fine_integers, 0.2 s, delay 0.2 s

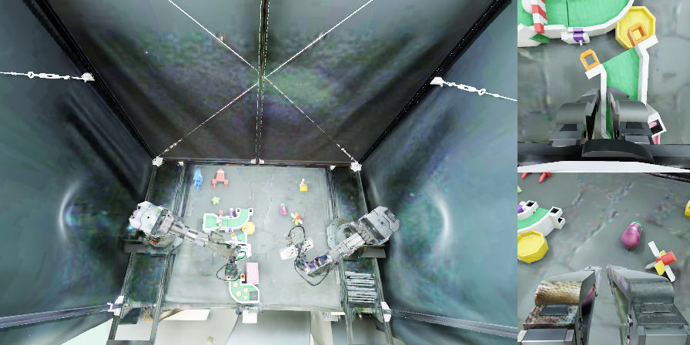R -13 -147 132, 75 31 -58, 37 -93 -2, 4. L -60 92 104, 23 -2 -97, -2 -100 1, 6. Camera -234 9 1226, 45 -1 -90, 2 -100 2
-1271,-14746,13153,-25861,-4858,-13348,406,-6002,9245,10404,31056,-212,3697,570

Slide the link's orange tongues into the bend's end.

-1278,-14839,12723,-25889,-5003,-13572,452,-2345,7992,11969,30610,5844,3004,0
